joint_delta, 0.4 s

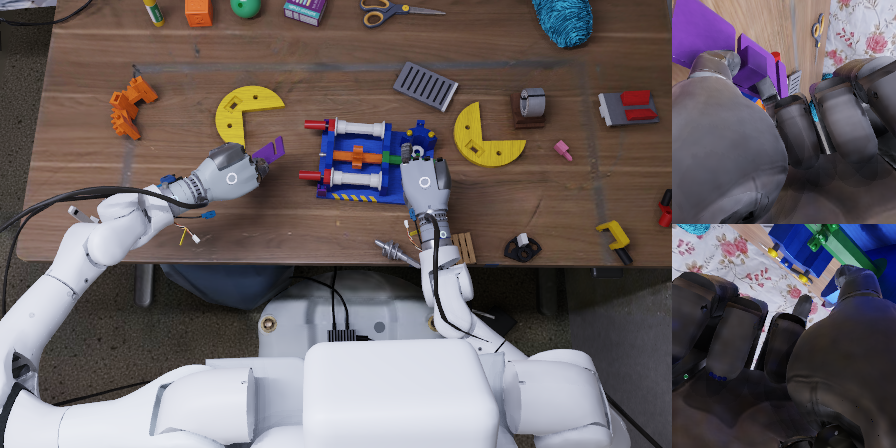R joints -73 -34 -39 -119 -91 -38 1, 478 -108 93, 65 -10 -76, -74 13 -66, 31, tips -58 -148 230, -56 -186 229, -25 -142 130, -7 -151 124, 12 -154 121. L joints 87 81 -7 -117 79 -16 28, 457 216 143, 67 -1 -74, 39 -84 37, 19, tips -51 151 225, -52 179 226, -20 146 129, -1 148 123, 18 153 118. Camera -14 54 1279, 29 -1 -96, -2 -100 0

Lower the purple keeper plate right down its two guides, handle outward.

R500500500500500500500503t500500500i500501500 L345410585469348422301481
